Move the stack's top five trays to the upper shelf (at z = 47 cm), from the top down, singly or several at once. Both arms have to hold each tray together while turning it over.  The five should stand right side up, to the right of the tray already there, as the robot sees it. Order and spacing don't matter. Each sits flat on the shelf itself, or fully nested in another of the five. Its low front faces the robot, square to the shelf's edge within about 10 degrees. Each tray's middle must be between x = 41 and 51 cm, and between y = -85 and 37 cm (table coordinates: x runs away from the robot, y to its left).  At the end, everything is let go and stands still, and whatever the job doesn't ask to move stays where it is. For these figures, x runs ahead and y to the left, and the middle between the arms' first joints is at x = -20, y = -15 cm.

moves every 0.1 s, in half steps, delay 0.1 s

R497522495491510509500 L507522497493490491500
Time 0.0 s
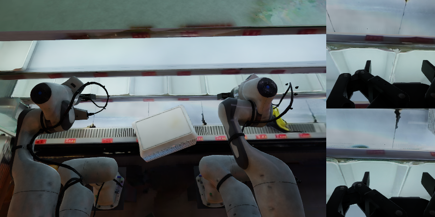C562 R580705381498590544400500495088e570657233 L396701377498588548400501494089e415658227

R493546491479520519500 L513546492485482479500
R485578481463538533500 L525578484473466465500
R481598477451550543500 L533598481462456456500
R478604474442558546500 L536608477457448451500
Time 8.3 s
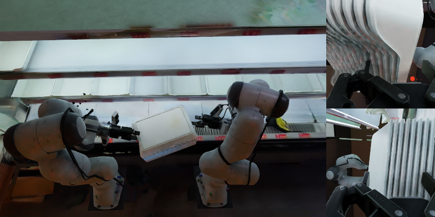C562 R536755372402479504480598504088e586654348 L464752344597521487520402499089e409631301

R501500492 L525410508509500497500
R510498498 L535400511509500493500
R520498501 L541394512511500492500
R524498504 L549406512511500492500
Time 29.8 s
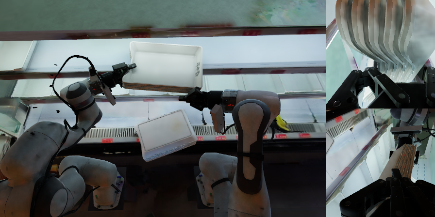C562 R512665356412538529466408518000e552673223 L466671399590497542502600502066e404637257

R535510613511516492500 L482470501503484494490
R548506635511510496500e486382587 L480470501503476492490
R553502654513504496500e498354615 L478470501503472492490
R548498669513504496500 L476468498503470494490
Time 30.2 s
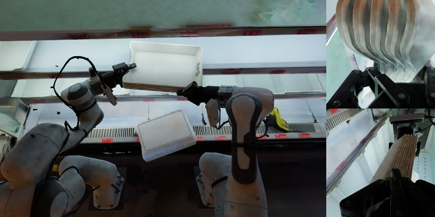C562 R511666365412536532468407518000e551667228 L466671400588497547502600501066e404638255

R546500683513506494500 L475468492505472495490
R537506690511508494500 L476466486509474497490
R531512691511512492500 L476468482509474497490
R517512687511514492500 L478468482510474500490
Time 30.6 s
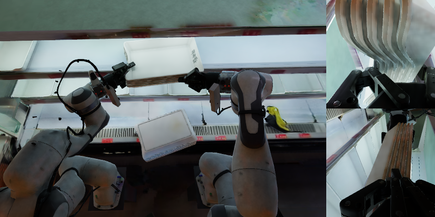C562 R513663381409531529473405516000e554649243 L464671402580497559504600500066e405640251

R504514683514518490500 L479470480510474500490
R489516672514520488500 L479482480508476501490
R478516665514522488500 L481492481508476503490e508534449
R468518655514526488500 L481502481505476505490e509530455
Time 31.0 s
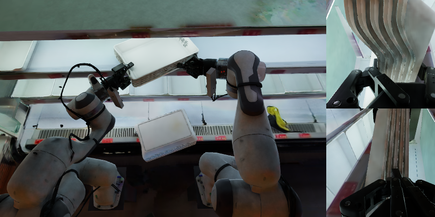C562 R511662400409527533477404516000e557639259 L462671402572497570504600500066e406643246

R460518650514528490500 L485514481505478507490
R452518640512532490500e497474583 L487526482503478509490
R500500500500500500500 L500500500500500500490
R500500500500500500500 L500500500500500500490
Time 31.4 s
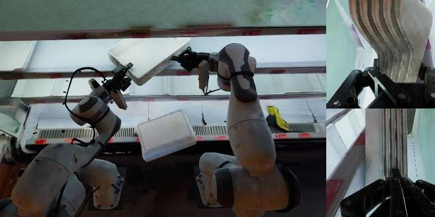C562 R505662410410524536482403518000e557635266 L461671402564496577505600501066e407645243

R503502492
R513508506503504494500
R520512515505506493500
R522512518507508491500
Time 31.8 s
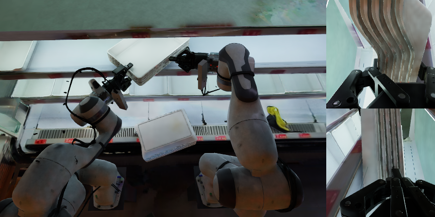C562 R503660407408521532485403520000e558635267 L461671402563496577505600501066e408645242

R524512518507508491500
R521512520507508491500
R522512518507508491500
R518518543521514483500 L498500500500498500490
R514522569534520475500 L496502499500494500490
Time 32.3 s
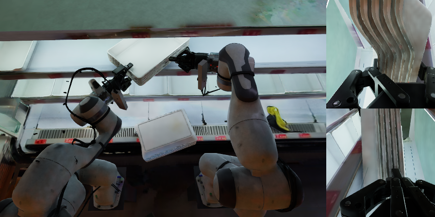C562 R503661407408521532485403520000e558635267 L461671402564496577505600501066e408645242

R502522593534528477500 L494502499500490500490
R489516612527534482500 L492502499500484500490
R477518624519538485500 L490508496500480502490
R469520633515538484500 L491514493499478506490
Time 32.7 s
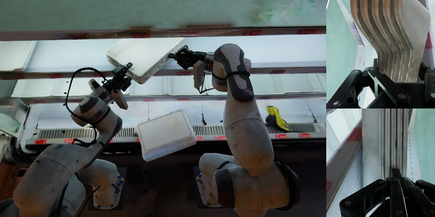C562 R502661413411520542484402513001e558635267 L461671402562495579507600500066e408645242

R500500500500500500500 L500500500500500500490
R500500500500500500500 L500500500500500500490
R503500492
R510506504503502494500
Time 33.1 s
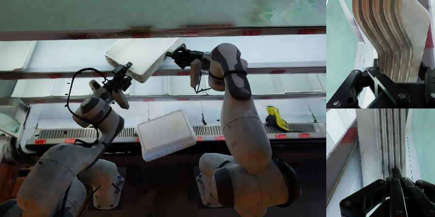C562 R499660414410518541488402516001e557635268 L461671403559495580508600500066e410646242

R515508510505506491500
R516508513507508491500
R518508515507508491500
R518508515507508491500
R543518521514512476500
R571526525518516462500
R583526541518516462500
